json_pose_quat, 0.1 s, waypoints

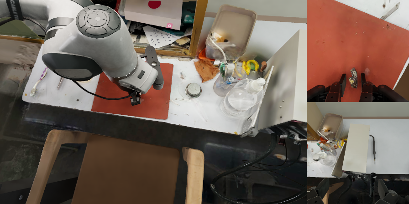R 343 -529 380, 47 0 -88, -2 -100 -2, 89. L 454 -55 16, -1 1 -100, -92 -40 1, 31. Camera 269 -209 594, 27 15 -95, 17 -98 -10
{"right": {"position": [0.343, -0.529, 0.380], "rotation": [0.005, -0.970, 0.012, -0.243], "gripper": 0.089}, "left": {"position": [0.454, -0.055, 0.016], "rotation": [0.001, 0.837, -0.547, -0.006], "gripper": 0.031}}

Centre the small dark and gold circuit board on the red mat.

{"left": {"position": [0.456, -0.055, 0.014], "rotation": [0.001, 0.837, -0.548, -0.003], "gripper": 0.000}}
